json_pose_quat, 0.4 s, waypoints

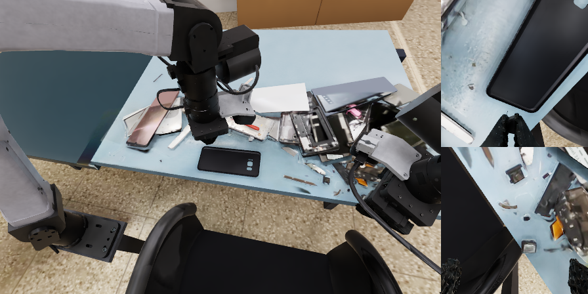R 167 -184 66, 12 21 -97, 83 -56 -2, 81. L 236 140 71, -5 6 -100, -87 -49 1, 7. Camera 1 17 452, 49 21 -85, 21 -97 -12
{"right": {"position": [0.167, -0.184, 0.066], "rotation": [0.066, -0.876, -0.467, -0.104], "gripper": 0.081}, "left": {"position": [0.236, 0.140, 0.071], "rotation": [0.012, -0.862, 0.506, 0.034], "gripper": 0.007}}

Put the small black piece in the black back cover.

{"right": {"position": [0.172, -0.197, 0.061], "rotation": [0.067, -0.883, -0.446, -0.132], "gripper": 0.082}, "left": {"position": [0.222, 0.116, 0.054], "rotation": [0.004, -0.891, 0.455, 0.006], "gripper": 0.000}}
